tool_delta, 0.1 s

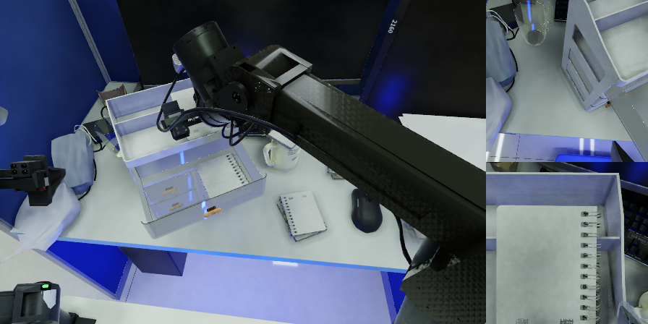R -70 347 396, -31 69 65, 90 -1 43, 87. L -308 321 231, 9 70 71, 100 -9 -4, 88. Camera 616, 0 78 62, 100 0 0

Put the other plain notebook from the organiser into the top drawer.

R511489502499503500501 L500500500500500500501
